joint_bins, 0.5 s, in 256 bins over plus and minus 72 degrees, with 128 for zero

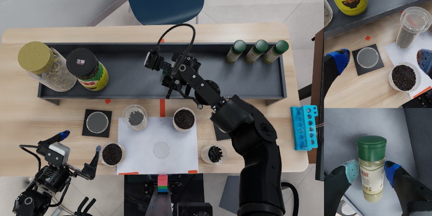R joints 60 13 -66 59 36 23 -68, 414 -46 157, 34 8 -94, 87 -40 28, 36. L joints 64 -41 -29 120 -38 -23 3, 200 223 204, 78 -39 -50, -45 -89 -1, 94. Camera 153 -7 848, 20 0 -98, -3 -100 -1

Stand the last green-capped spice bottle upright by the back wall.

113 150 136 164 117 98 141 55 128 128 128 128 128 128 128 255
